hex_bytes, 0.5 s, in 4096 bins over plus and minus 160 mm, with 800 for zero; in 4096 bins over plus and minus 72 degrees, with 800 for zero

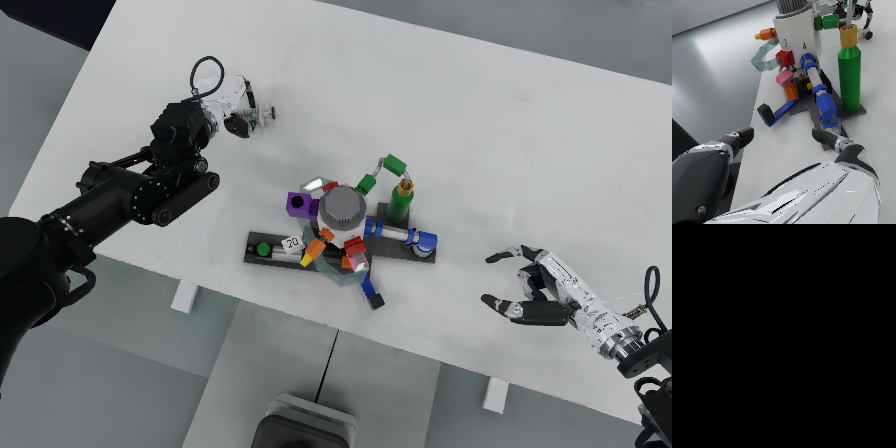R 199 631 101, -93 33 16, 26 28 92, 51, tips -1 93 197, -1 172 206, -11 117 143, -31 122 144, -48 129 144. L -163 741 417, 43 89 15, -4 -15 99, 21, tips 26 105 197, 28 158 206, 31 119 145, 50 121 142, 66 128 140. Camera 760, -2 96 27, 100 2 0

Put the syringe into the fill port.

8008008008008008006DD8027F480080080080080080080080080080080080080076C8386D6800800800FFF800800800800800800800800800800800800800800800
